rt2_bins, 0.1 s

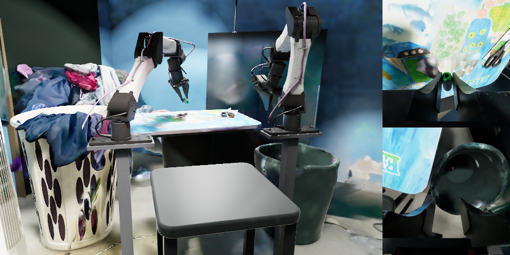R 247 -347 68, 33 15 -93, 40 -92 -1, 48. L 432 18 90, 19 -26 -95, 3 -96 27, 20. Camera -937 274 286, 95 -20 -24, -21 -98 0

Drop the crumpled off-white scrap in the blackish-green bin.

0 128 128 128 128 128 128 113 128 127 128 128 128 128 255
